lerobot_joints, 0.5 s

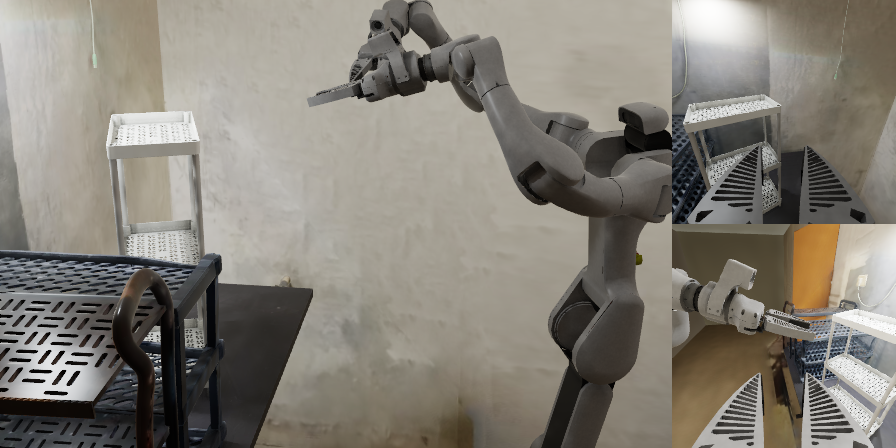R joints 21 -59 -54 -76 50 -60 78, 337 -155 631, 36 85 -38, 92 -39 0, 54. L joints -14 30 49 -91 -124 55 63, 458 -18 629, 87 -37 -31, -39 -92 0, 54. Base. Camera 603 1709 969, -10 -93 -34, -99 11 0
{"right_j1.pos": 21.2, "right_j2.pos": -58.7, "right_j3.pos": -53.9, "right_j4.pos": -75.6, "right_j5.pos": 50.3, "right_j6.pos": -60.0, "right_j7.pos": 78.3, "right_grip.pos": 45, "left_j1.pos": -13.9, "left_j2.pos": 30.4, "left_j3.pos": 48.9, "left_j4.pos": -91.4, "left_j5.pos": -124.3, "left_j6.pos": 55.2, "left_j7.pos": 63.0, "left_grip.pos": 45, "forward.pos": 0.0, "left.pos": 0.0, "turn_left.pos": 0.0}

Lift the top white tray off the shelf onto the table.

{"right_j1.pos": 21.2, "right_j2.pos": -58.7, "right_j3.pos": -53.9, "right_j4.pos": -75.6, "right_j5.pos": 50.3, "right_j6.pos": -60.0, "right_j7.pos": 78.3, "right_grip.pos": 44, "left_j1.pos": -13.9, "left_j2.pos": 30.4, "left_j3.pos": 48.9, "left_j4.pos": -91.4, "left_j5.pos": -124.3, "left_j6.pos": 55.2, "left_j7.pos": 63.0, "left_grip.pos": 44, "forward.pos": 24.0, "left.pos": -9.0, "turn_left.pos": 2.0}
